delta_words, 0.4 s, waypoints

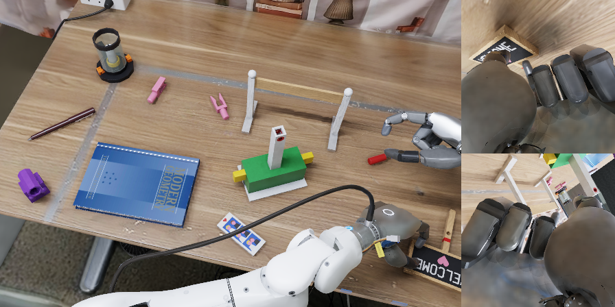R 293 714 455, -85 52 4, -5 0 -100, 31, tips -44 -144 235, -41 -181 234, -11 -138 135, 9 -142 131, 21 -151 119. L 363 865 297, 45 86 -22, 38 3 92, 26, tips -52 153 228, -50 186 227, -18 148 133, 0 151 127, 13 162 117. Camera 903, 0 86 52, 100 0 0

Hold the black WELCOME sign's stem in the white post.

R right 0 tipaway 0 open 2t500500500i500500500m500500500 L right 2 down 2 near 4 tipaway 0 open 3t500501500i500499500m500500500l500500500
